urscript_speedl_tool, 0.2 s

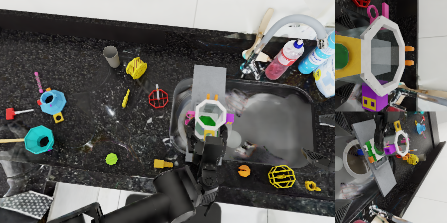R 379 673 157, -66 57 49, 59 -1 81, 102. L 131 804 228, 11 44 89, 99 -1 -12, 78. Camera 884, 0 95 31, 100 0 0

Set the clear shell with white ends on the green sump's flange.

speedl(in_tool([0.000, 0.000, 0.000, 0.00, 0.00, 0.00]), a=5) # right
rq_move(0) # right
speedl(in_tool([-0.018, 0.014, 0.015, 0.01, 0.03, 0.00]), a=5) # left
rq_move(103) # left
